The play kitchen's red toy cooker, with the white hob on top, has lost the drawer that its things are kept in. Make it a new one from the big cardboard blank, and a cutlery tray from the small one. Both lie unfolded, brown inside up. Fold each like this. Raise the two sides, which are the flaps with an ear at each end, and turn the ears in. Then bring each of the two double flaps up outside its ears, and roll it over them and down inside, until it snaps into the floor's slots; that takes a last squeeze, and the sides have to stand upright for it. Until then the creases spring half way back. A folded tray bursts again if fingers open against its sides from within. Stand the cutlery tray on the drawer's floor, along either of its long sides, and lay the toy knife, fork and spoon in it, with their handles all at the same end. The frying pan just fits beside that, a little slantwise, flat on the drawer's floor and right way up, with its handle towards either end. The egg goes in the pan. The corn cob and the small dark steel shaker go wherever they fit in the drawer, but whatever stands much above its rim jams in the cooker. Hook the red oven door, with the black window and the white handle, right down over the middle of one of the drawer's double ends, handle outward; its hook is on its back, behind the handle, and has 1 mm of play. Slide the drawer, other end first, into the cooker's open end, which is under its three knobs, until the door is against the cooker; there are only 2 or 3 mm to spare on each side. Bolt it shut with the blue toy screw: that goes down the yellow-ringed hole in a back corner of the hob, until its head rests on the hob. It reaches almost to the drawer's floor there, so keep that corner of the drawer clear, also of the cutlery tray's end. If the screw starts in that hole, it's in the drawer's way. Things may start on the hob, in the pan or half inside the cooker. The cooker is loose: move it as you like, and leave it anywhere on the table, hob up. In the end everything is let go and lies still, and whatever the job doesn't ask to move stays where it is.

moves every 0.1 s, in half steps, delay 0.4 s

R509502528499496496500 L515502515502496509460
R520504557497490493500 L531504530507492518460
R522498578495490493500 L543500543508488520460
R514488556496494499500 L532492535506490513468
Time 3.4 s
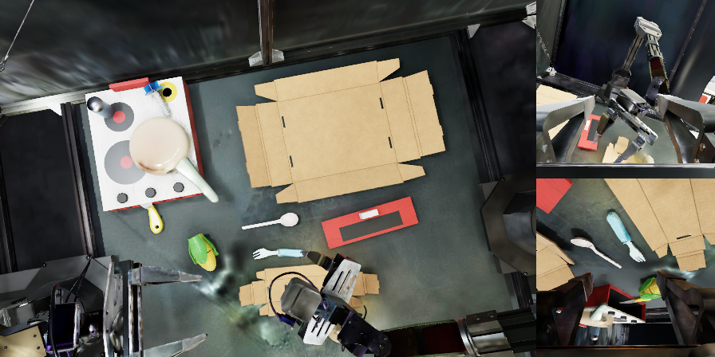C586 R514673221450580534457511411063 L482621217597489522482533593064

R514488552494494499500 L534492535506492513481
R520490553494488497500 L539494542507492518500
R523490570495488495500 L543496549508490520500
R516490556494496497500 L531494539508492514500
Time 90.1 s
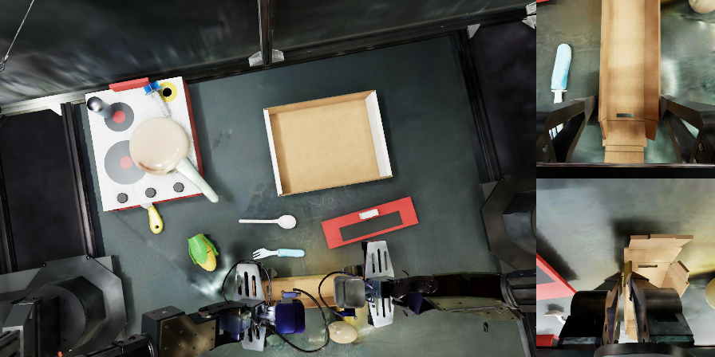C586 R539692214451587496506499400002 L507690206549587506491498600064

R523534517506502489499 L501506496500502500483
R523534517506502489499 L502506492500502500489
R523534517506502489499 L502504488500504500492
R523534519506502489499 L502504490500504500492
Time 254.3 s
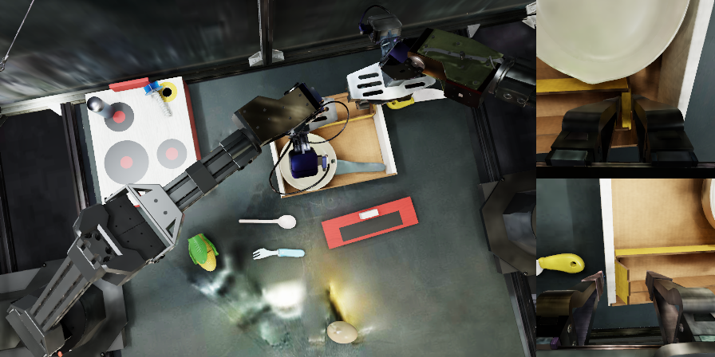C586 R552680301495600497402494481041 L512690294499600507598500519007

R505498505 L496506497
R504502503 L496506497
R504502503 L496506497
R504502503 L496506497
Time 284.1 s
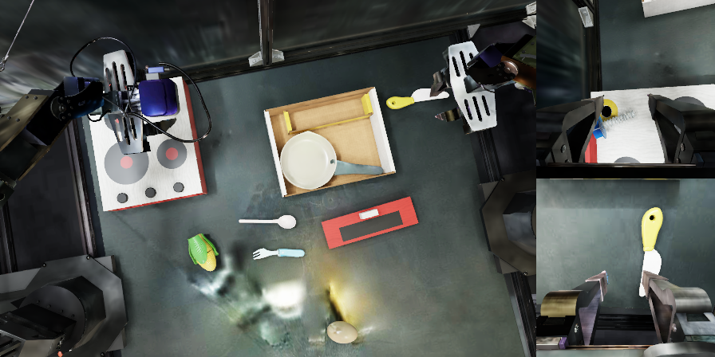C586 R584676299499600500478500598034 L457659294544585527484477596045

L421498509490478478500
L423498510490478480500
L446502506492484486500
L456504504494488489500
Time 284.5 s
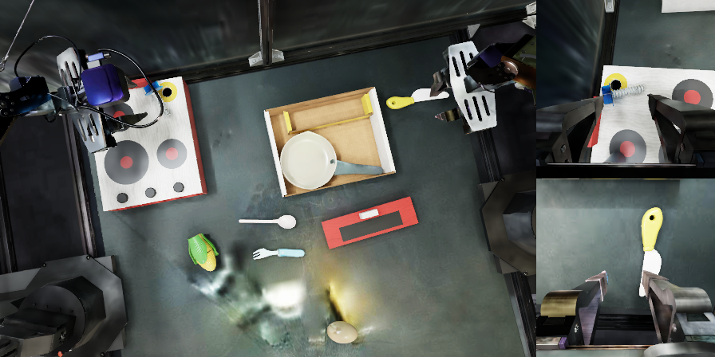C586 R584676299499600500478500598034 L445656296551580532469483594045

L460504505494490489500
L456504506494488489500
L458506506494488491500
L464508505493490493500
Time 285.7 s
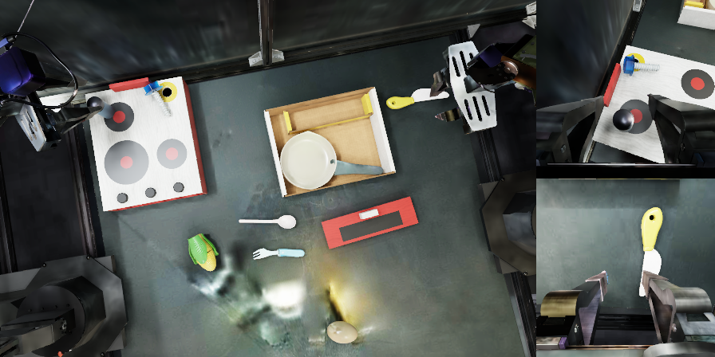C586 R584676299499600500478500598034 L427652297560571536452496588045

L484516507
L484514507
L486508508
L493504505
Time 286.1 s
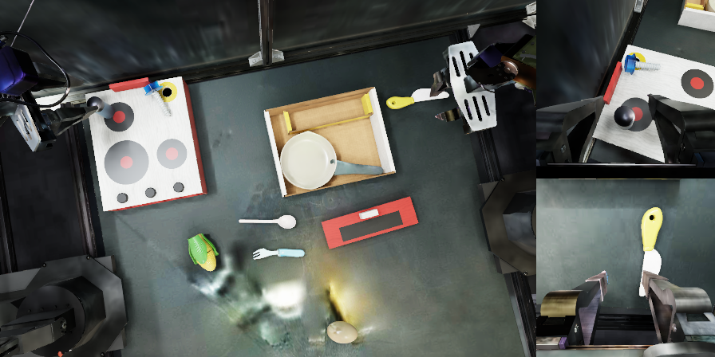C586 R584676299499600500478500598034 L426652296561571536451497587045

L495502505
L495500507
L495500507
R482512521 L495500495502482500500
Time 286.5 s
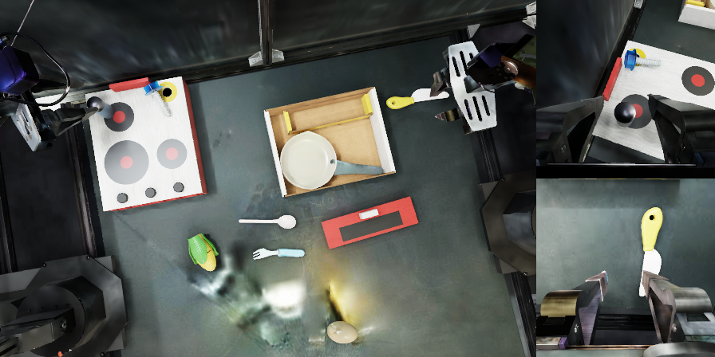C586 R584676299499600500478500598034 L425654296561571535451499587045

R464524540 L497500485502466500500
R459540545 L495510493502458500500
R464550540 L500518508502464500500
R477550524 L505536507500468500500
R487544514 L506544503500470500500
R494532509 L507548495500482500500
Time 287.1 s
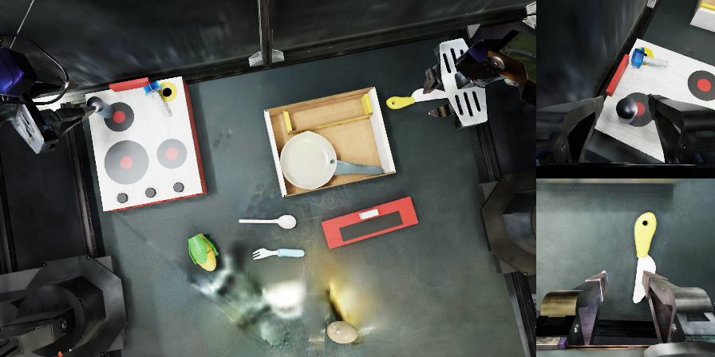C586 R581680302500600499478501597034 L424654297555571543439499579045

R497526504 L507546493500494500500
R502520502 L508546489
R502516500 L508542489
R502510500500500498495 L508532489
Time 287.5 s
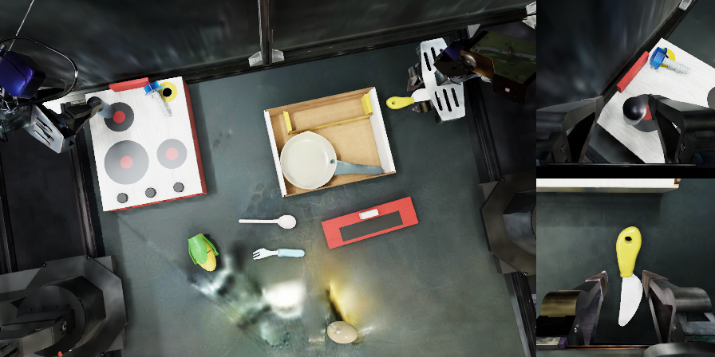C586 R578688306500600499478501597034 L423659299545570555424498565045

R502504500500500498495 L508526489
R502500498500500500468 L509518487496502499494
R500498500500500500471 L508514489496502499494
R500500498500500500484 L508512489
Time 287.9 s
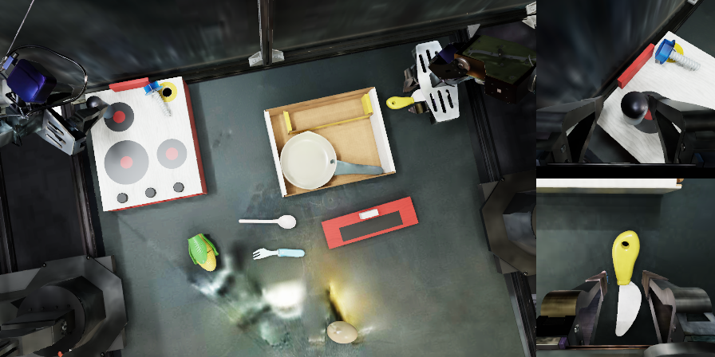C586 R577692306500600500478500597033 L423665299544570556422498563045

R500498500500500500484 L508510489
R500500500500500500484 L508510489
L508508489
L506506491500502502460
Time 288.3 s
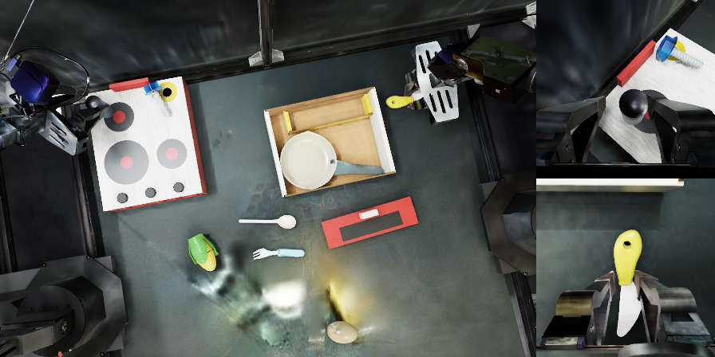C586 R578692306500600500478501598017 L423667299544570556422499563040

L505504493500502502460
L503502496500502500475
L502500498500502500477
L502500498500502500477
L502500498500500500477
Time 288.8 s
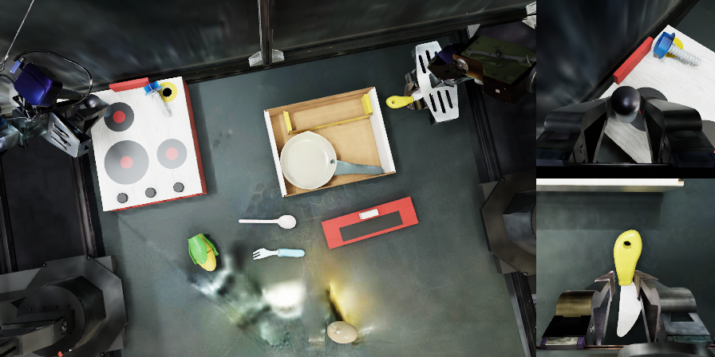C586 R578692306500600500478501598017 L423668298544571555422499563025

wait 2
R500492500
R500484500
R500470500 L500490498
R497458504 L500482498
R493466507 L500476502
R492476509 L497472506
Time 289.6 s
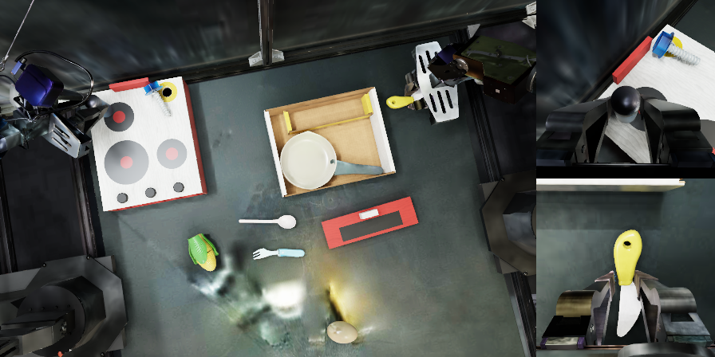C586 R578692306501600499478501598017 L424668298544571555423499563024

R492484509 L496470509
R493488507 L495468513
R492488509 L495470513
R492488509 L495474513
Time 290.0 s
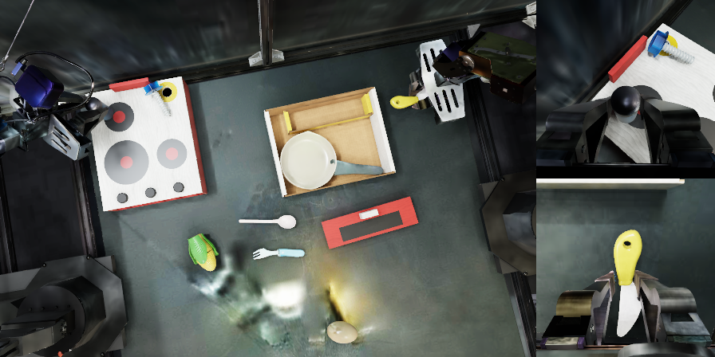C586 R579689305502600498478502598017 L424667297545572553423500564024

R493490507 L495480515
R495494503 L495480515
R498498502 L495482515
L496486511
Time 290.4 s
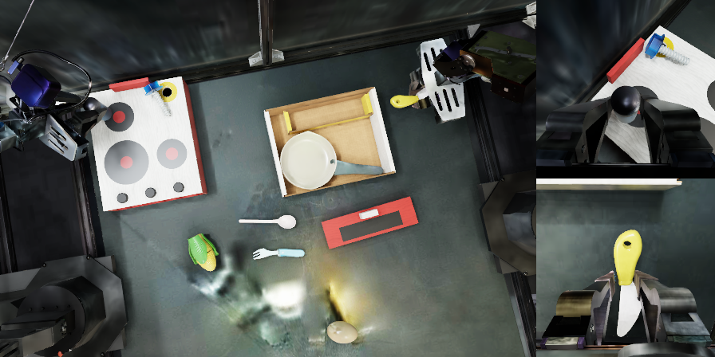C586 R578688306501600499478502598017 L424665296545572553423500564024

L497492507
L497496504
hold
hold
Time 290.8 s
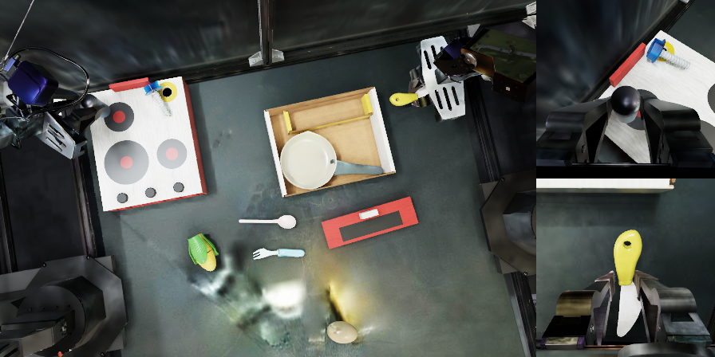C586 R578687306500600499478501598017 L424663297545571554423499564024

hold
hold
R494470499 L507490487
R488440498 L514480472
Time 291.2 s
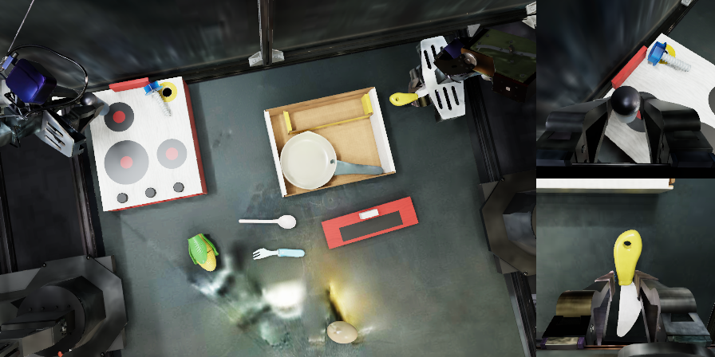C586 R578687306500600499478501598017 L424662298545571555423499564024

R486430497 L517478465
R463452491 L535498468489498496490
R440474484 L550514475477494492490
R430486482 L553520480475492491490
R427498480 L554518486477492492490
R424504481 L553518490477490492490
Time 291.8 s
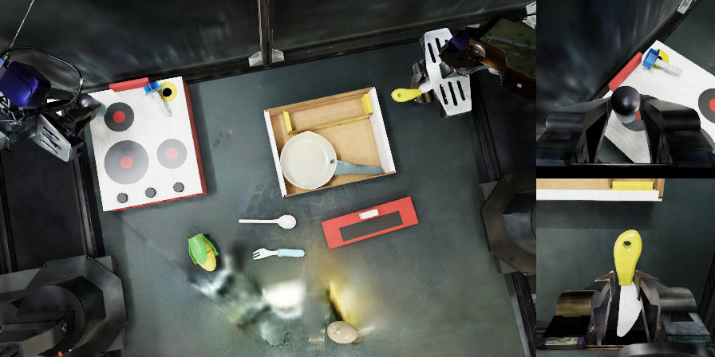C586 R575678306500600500478500598017 L426657295544570556422499562024

R426506482 L550518493477490492490
R426508484 L552516494477490493490
R424506483 L554516494475488493490
R426506484 L553516492477490493490
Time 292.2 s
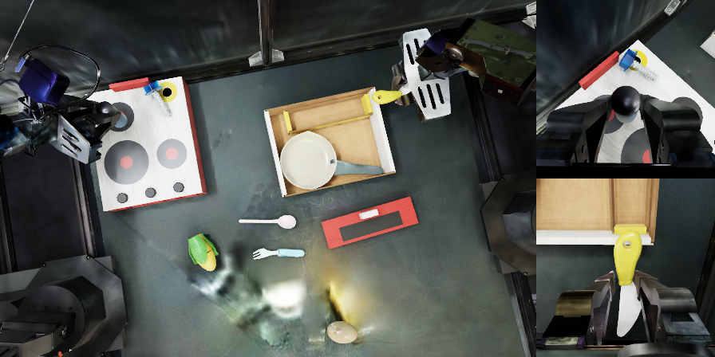C586 R563674303499600500478500598017 L435659292546574549418514555024

R426506482 L553514492479490494490
R424506481 L553514492476488495490
R426506482 L550514493478490496490
R430522482 L556516493474490495490
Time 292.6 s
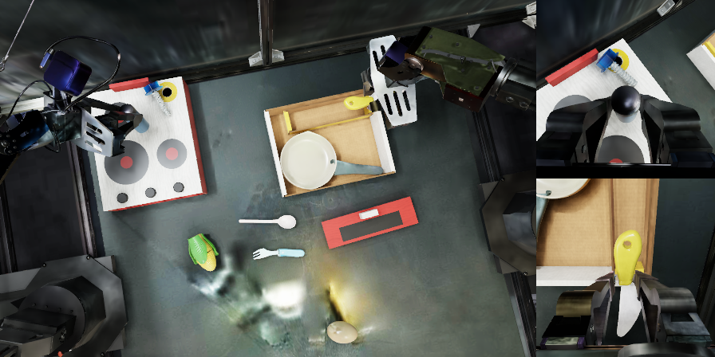C586 R549675300499600500478500597017 L444661291547578542415527544024

R432536485 L561518491473486495490
R449534488 L548514493478490496490
R474520495 L549514491480490498490
R490508500 L548514493478488498490
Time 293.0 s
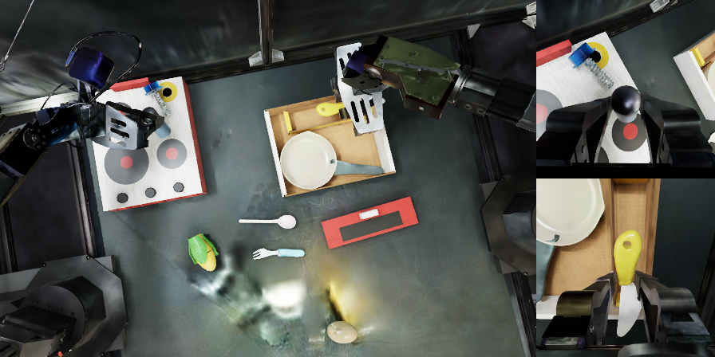C586 R536675297500600500478500597017 L453662289547581534413537531024

R498504502 L548512493480490498490
R500504502 L532510494488496500490
L525510497490496500490
R502504500 L523510498490494500490
